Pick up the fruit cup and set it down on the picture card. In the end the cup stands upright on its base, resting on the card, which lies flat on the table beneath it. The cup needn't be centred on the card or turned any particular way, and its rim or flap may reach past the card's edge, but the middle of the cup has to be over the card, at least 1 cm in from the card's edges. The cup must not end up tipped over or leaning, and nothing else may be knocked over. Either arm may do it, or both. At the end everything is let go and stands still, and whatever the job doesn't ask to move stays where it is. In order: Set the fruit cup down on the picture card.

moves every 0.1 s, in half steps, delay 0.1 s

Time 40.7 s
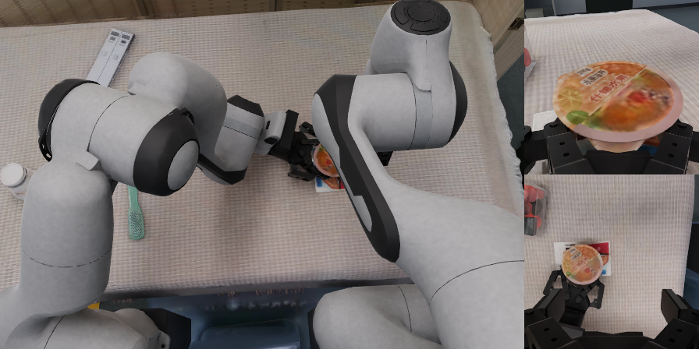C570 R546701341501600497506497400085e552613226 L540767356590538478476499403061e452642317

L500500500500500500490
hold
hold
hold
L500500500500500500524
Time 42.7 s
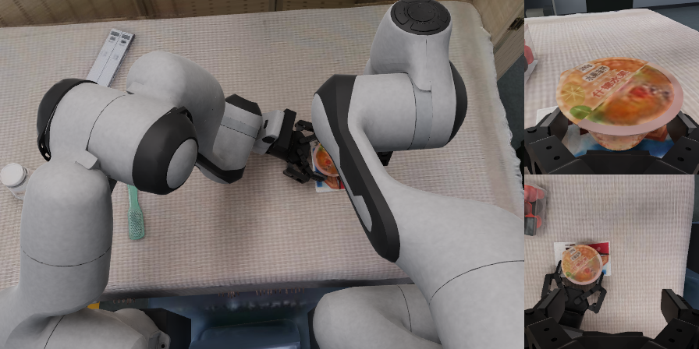C570 R546701341501600497506497400085e552613226 L538768357590538478477499403085e451642317

L416474514
L423448511
L430426506
L433402503
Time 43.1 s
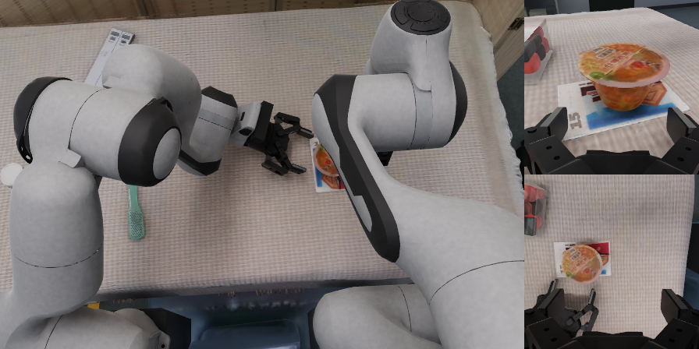C570 R546701341501600497506497400085e552613226 L526765361590537479477500403085e445639317

L433386503
L452410498
L469440491
L486470485
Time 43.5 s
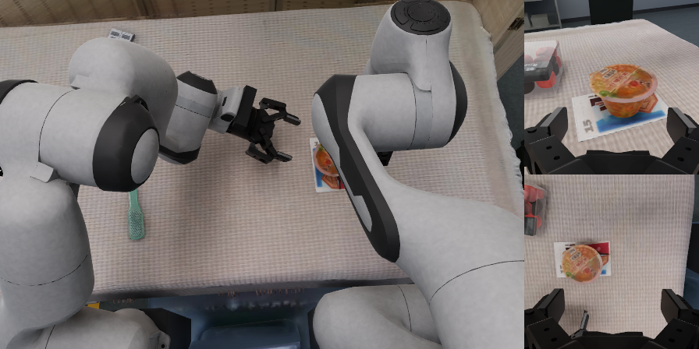C570 R546701341501600497506497400085e552613226 L517752364590537479477502403085e440632312

L495490483494500501500
L498496486494500501500
L498496489494500501500
L499494494
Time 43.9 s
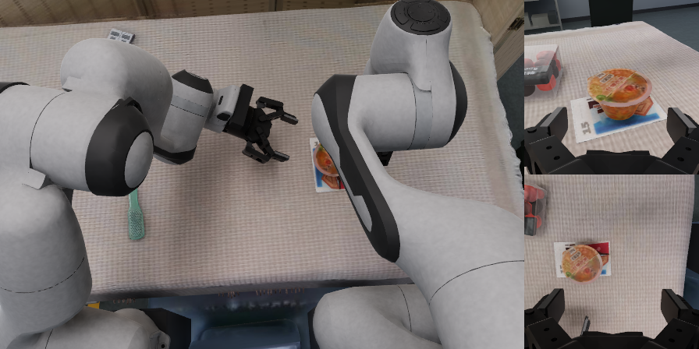C570 R546701341501600497506497400085e552613226 L516751362590537479477502403085e440629310

L501494494
L501494496
L501494496
L501494496
L501494496
L501494496
L501494496
L499494496
L498496498
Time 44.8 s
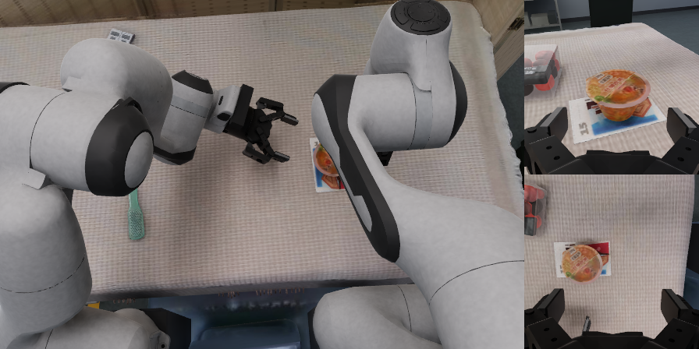C570 R546701341501600497506497400085e552613226 L516750362590537478477500403085e440629310

L498496498
hold
hold
hold
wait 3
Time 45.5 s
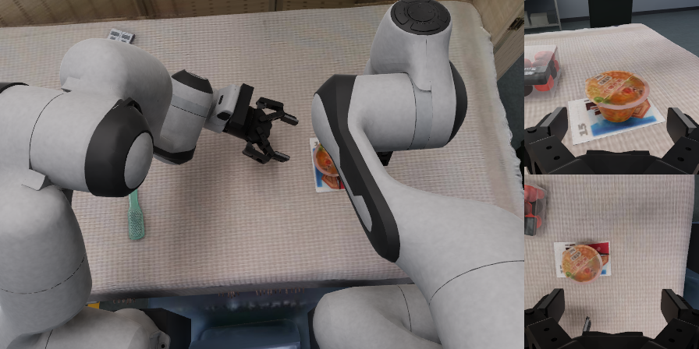C570 R546701341501600497506497400085e552613226 L516750362590537478477499403085e440629309

hold
hold
hold
hold
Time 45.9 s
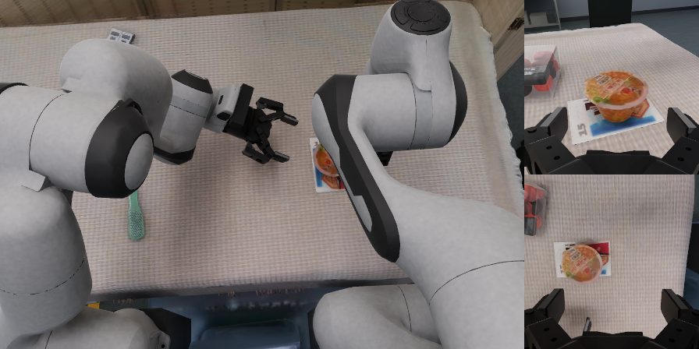C570 R546701341501600497506497400085e552613226 L516750362590537478477499403085e440629309

hold
hold
hold
hold
